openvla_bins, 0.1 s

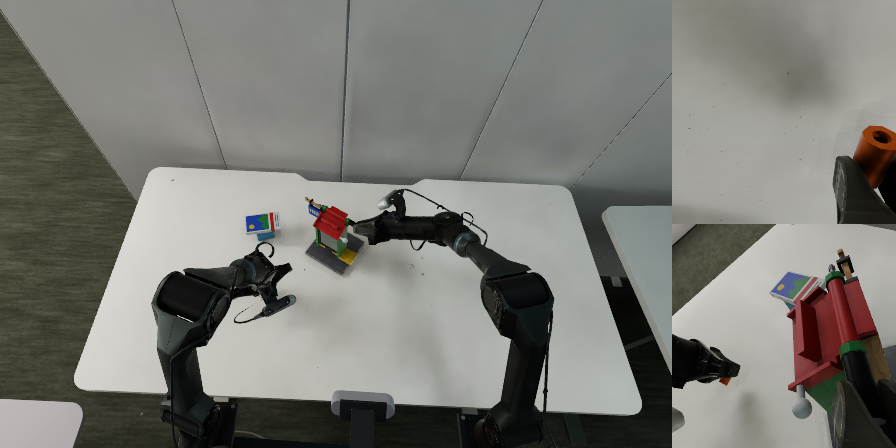R 62 7 1010, -85 -1 52, 49 -35 80, 14. L -198 166 1067, -14 31 94, -87 41 -26, 16. Camera 1042, 3 -53 -85

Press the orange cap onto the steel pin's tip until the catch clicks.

128 128 128 128 128 128 0 130 122 129 130 126 123 0
